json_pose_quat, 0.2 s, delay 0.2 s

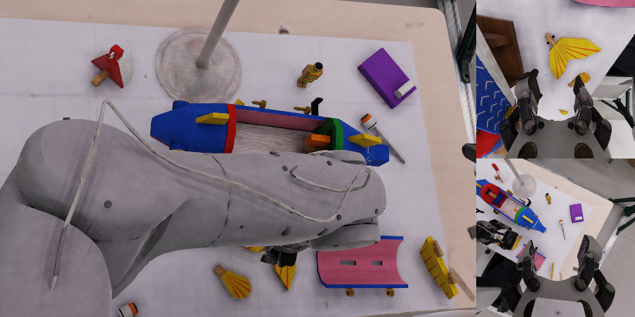R 347 -332 258, 62 35 -71, 49 -87 0, 89. L 251 -76 55, 0 1 -100, -100 -5 0, 63. Camera 147 199 852, 26 -28 -92, -8 -96 27
{"right": {"position": [0.347, -0.332, 0.258], "rotation": [0.098, -0.893, -0.235, -0.370], "gripper": 0.089}, "left": {"position": [0.251, -0.076, 0.055], "rotation": [0.004, -0.725, 0.689, 0.001], "gripper": 0.063}}

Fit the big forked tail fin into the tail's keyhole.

{"right": {"rotation": [0.099, -0.893, -0.236, -0.370], "gripper": 0.090}, "left": {"position": [0.249, -0.076, 0.029], "rotation": [0.003, -0.725, 0.689, 0.001]}}
